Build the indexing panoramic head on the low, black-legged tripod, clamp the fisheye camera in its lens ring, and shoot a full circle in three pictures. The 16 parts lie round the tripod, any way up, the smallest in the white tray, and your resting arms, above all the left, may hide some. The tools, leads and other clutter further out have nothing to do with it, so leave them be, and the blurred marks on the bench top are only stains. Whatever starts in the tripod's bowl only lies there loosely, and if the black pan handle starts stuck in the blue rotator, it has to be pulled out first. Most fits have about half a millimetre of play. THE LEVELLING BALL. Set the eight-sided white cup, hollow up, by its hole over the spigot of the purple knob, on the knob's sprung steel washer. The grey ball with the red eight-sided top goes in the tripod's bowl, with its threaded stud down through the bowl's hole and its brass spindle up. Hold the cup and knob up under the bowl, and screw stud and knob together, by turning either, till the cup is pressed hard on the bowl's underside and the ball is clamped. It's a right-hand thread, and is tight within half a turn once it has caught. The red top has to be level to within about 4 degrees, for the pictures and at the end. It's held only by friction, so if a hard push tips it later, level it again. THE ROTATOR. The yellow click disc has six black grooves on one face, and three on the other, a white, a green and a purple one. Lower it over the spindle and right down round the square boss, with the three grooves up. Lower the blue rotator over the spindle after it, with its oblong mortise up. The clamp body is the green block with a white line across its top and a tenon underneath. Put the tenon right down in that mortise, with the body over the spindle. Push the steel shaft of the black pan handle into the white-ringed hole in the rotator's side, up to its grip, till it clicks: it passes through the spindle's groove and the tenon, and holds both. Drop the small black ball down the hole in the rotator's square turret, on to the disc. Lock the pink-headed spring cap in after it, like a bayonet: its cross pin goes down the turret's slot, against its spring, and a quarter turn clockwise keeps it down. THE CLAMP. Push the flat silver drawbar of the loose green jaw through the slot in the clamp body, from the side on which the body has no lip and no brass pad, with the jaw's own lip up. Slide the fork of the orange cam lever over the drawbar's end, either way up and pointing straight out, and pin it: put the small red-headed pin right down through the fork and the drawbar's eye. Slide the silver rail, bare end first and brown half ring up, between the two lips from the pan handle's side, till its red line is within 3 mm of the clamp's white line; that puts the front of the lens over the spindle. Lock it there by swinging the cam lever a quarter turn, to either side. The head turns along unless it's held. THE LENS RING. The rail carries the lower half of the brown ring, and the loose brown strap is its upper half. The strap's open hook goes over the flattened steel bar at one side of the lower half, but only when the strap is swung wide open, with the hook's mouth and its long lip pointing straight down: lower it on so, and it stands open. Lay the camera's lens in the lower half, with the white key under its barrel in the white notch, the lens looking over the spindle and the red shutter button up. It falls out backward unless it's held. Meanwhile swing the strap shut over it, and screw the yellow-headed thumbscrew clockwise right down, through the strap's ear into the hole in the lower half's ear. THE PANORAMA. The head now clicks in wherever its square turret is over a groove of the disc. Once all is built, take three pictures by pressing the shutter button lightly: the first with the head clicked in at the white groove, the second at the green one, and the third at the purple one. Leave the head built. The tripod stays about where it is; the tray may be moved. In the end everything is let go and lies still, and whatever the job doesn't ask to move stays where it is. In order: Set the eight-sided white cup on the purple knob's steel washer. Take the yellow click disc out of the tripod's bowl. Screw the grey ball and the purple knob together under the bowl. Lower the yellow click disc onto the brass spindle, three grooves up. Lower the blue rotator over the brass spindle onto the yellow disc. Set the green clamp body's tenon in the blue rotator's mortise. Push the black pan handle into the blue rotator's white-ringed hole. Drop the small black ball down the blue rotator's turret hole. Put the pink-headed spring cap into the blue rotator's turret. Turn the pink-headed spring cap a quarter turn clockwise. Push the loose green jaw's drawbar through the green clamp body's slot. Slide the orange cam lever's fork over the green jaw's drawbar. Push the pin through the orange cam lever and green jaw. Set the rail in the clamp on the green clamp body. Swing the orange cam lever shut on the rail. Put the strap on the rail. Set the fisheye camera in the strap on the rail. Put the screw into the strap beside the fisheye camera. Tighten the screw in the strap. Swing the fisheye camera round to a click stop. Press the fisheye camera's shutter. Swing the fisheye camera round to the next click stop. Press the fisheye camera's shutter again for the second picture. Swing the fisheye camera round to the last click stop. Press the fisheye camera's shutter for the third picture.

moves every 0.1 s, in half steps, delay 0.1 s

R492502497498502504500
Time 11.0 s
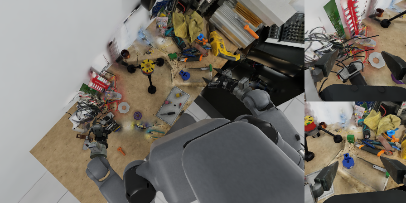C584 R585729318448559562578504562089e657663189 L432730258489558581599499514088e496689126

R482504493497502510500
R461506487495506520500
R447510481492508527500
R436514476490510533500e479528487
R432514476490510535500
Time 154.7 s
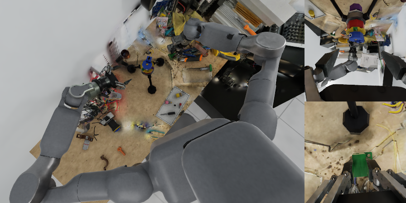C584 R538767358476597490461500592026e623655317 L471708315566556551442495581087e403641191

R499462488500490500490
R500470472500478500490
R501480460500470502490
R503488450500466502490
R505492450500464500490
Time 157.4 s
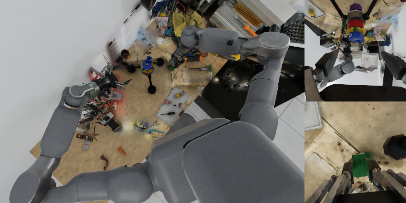C584 R539765339483596479421500562026e625653317 L471708315566556551442495581087e403641191

R500508500
R500510498
R500508498
R500508500
R500500500
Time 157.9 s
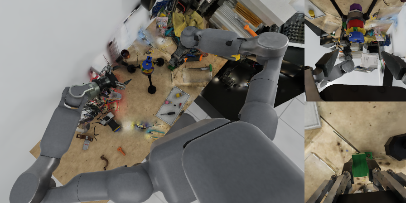C584 R539767338483596479421500562026e624654317 L471708315566556551442495581087e403641191

hold
R500498500
hold
R500498500500500500514
R500498500500500500511
R500498500500500500509
hold
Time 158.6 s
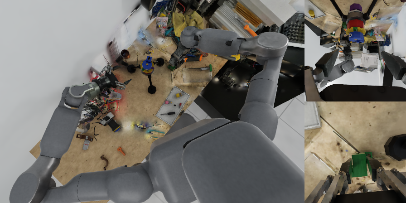C584 R539767339483596479421500562035e624654317 L471708315566556551442495581087e403641191

hold
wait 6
R502492502
R504484504
R505468508500502502500
R507458510500504504500
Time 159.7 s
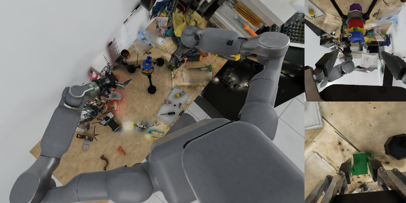C584 R540764339483596478422500562035e627653316 L471708315566556551442495581087e403641191

R507460508501512510500
R508468503499518514500
R510478497497524520532
R510488493497528522532
R513494489495530522524
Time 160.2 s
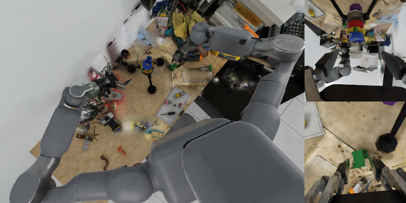C584 R541756340469593481432492573052e636651311 L471708315566556551442495581087e403641191

R511494487495530522507
R513494489497530522500e563510446
R513496489497530522500e558508444
R513498487496530524500
R513498487495528522500
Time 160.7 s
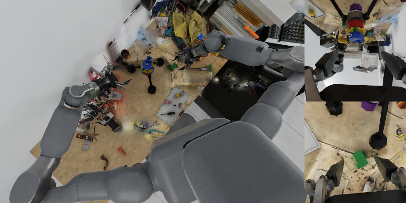C584 R542754338446584491457482588067e651651298 L471708315566556551442495581087e403641191

R515500487495528522500
R513500487495528522500
R515506485495528520500
R515508485495528520500
R515512483495530522500
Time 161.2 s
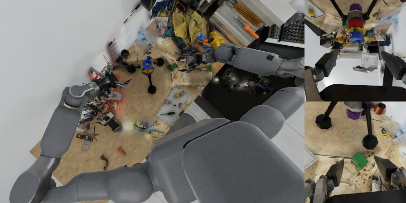C584 R544752337429570505485478596067e660650288 L471708315566556551442495581087e403641191

R517514483495530522500
R517518479493528520500
R515520481493528520500
R515522481495528520500
R515526479495528522500
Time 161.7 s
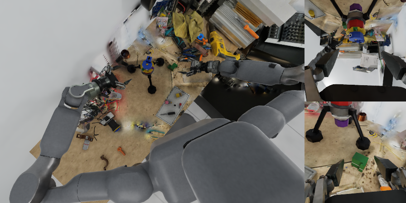C584 R547753336419552526519481596067e663650283 L471708315566556551442495581087e403641191

R515528479493528522500
R513532481493528520500
R513532483493528520500
R513534481493528522500e492550497
R513536481493526520500e491556493
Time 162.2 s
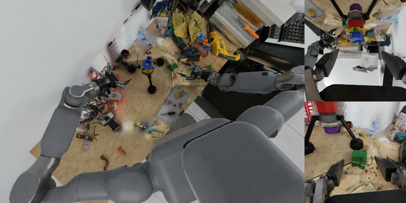C584 R549758334419536546546490588067e662656284 L471708315566556551442495581087e403641191

R511534485495524518500
R505524490497518512500
R499520492497512508500
R496516498497510508500
R496516502499510508500
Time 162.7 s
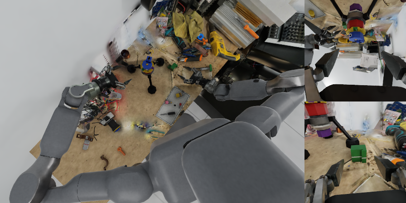C584 R550762333423528557558498581067e659665283 L471708315566556551442495581087e403641191

R498512500498506504500e499524484
R494508500e503518482
R494506506
R494506504
R498504500
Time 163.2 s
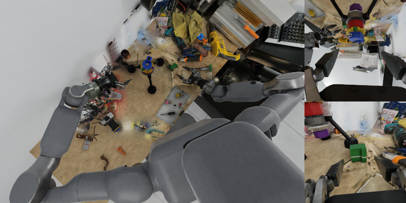C584 R549764334424527559561500579067e659669281 L471708315566556551442495581087e403641191

hold
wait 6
R492504507500502502500
R487508513
R477510520
R474508524502502502500
